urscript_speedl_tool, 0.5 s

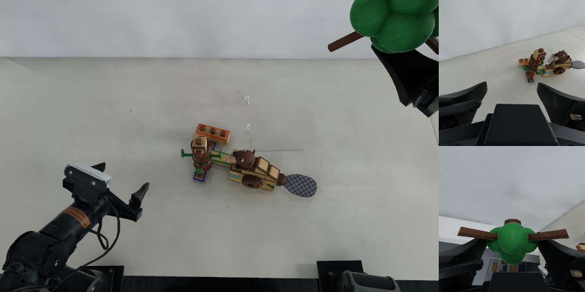R 170 206 226, -58 2 82, 16 98 9, 91. L -206 624 210, 31 59 75, 91 4 -41, 99. Camera 849, 0 91 42, 100 0 0

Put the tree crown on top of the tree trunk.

speedl(in_tool([-0.010, 0.160, 0.216, -0.61, -0.19, 1.23]), a=5) # right
rq_move(125) # right
speedl(in_tool([0.000, 0.000, 0.000, 0.00, 0.00, -0.01]), a=5) # left
rq_move(0) # left
